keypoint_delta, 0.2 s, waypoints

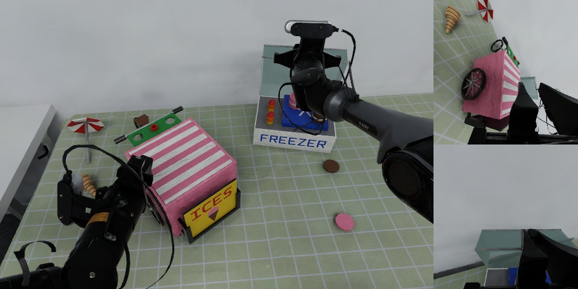R 202 371 628, 19 18 97, 98 0 -19, 16. L -149 397 292, 8 32 95, 36 -89 27, 32. Camera 606, -3 75 66, 100 5 0

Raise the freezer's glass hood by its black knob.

R501500509505500499496500501 L500500500502496501498504499
